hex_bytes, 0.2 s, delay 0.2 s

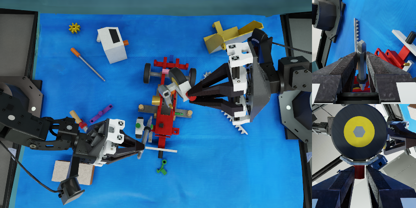R 74 368 105, -95 29 -6, 28 82 -49, 12. L -35 495 9, 90 42 -15, -44 83 -34, 10. Camera 657, 1 97 23, 100 -1 0

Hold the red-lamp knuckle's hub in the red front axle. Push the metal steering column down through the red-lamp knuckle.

7F785476885A7CF9B8FFF80578783F8B67AC657FFF
